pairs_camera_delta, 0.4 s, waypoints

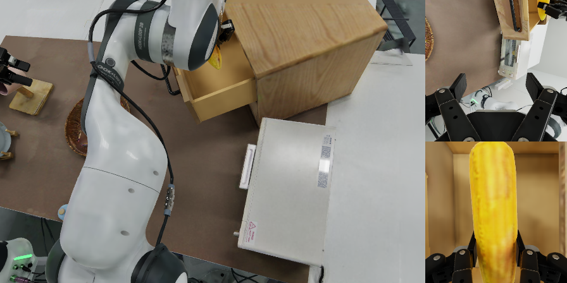R -8 -250 741, 9 3 100, 94 -34 -7, 43. L -460 -165 694, 86 27 42, 49 -23 -84, 84. Camera 925, -18 -35 -92

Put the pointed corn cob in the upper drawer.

R: position x=+12 y=+13 z=+65 rotation rx=-0.2 ry=-1.2 rz=-0.1 grip=-40 | L: position x=+1 y=-1 z=+0 rotation rx=-0.4 ry=-0.5 rz=-0.2 grip=+1
